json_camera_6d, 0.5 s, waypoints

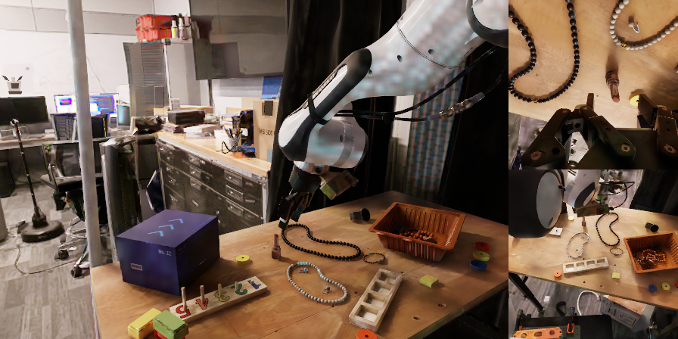R 93 139 885, -25 88 41, -58 21 -79, 56. Camera 466, -3 -97 -25
{"arm": {"position": [0.093, 0.139, 0.885], "rotation": [0.775, 0.434, -0.458, -0.581, 0.206, -0.788], "gripper": 0.056}}

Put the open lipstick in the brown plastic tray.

{"arm": {"position": [0.082, 0.158, 0.884], "rotation": [0.799, 0.434, -0.417, -0.544, 0.225, -0.808], "gripper": 0.056}}
